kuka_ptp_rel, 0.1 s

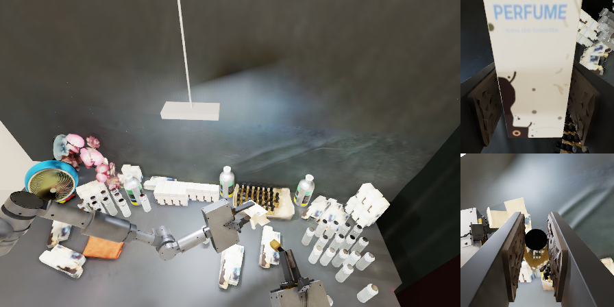R joints 71 -120 -97 -60 -7 -69 13, 366 -171 267, 93 21 31, 29 -92 -25, 15. L joints 37 91 9 -58 91 52 -106, 523 -80 264, 50 -87 1, -43 -26 -87, 36. Torso joints 11. Base. Camera 83 0 912, 75 0 -66, 1 -100 1

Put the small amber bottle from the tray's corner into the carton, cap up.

R: PTP_REL {A1 -0.09, A2 -0.09, A3 -0.07, A4 -0.20, A5 -0.02, A6 0.01, A7 -0.07}
R: GRIP(10.4)
L: GRIP(32.9)
